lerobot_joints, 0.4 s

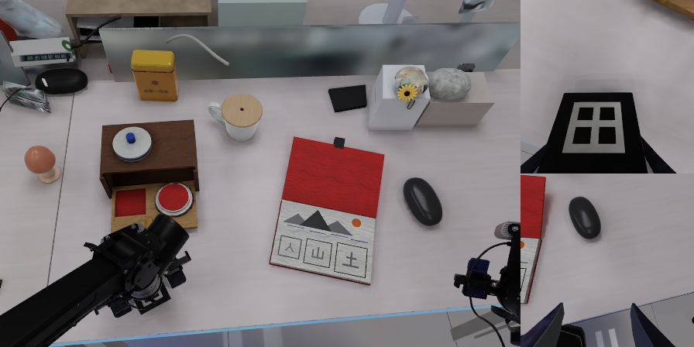R joints -38 55 51 -49 -18 -21, 233 -430 169, 63 -14 -77, -21 -98 0, 59. L joints -33 95 63 -52 -10 -62, 263 150 44, 16 8 -98, 45 -89 0, 58. Camera 30 15 865, 49 -9 -86, -7 -100 7
{"right_j1.pos": -38.0, "right_j2.pos": 54.9, "right_j3.pos": 50.9, "right_j4.pos": -48.8, "right_j5.pos": -18.2, "right_j6.pos": -21.4, "right_grip.pos": 68, "left_j1.pos": -33.1, "left_j2.pos": 94.8, "left_j3.pos": 63.0, "left_j4.pos": -52.5, "left_j5.pos": -9.9, "left_j6.pos": -62.5, "left_grip.pos": 66}

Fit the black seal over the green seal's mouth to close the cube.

{"right_j1.pos": -38.0, "right_j2.pos": 54.9, "right_j3.pos": 50.9, "right_j4.pos": -48.8, "right_j5.pos": -18.2, "right_j6.pos": -21.4, "right_grip.pos": 68, "left_j1.pos": -42.4, "left_j2.pos": 91.9, "left_j3.pos": 55.0, "left_j4.pos": -41.8, "left_j5.pos": -31.7, "left_j6.pos": -70.9, "left_grip.pos": 19}
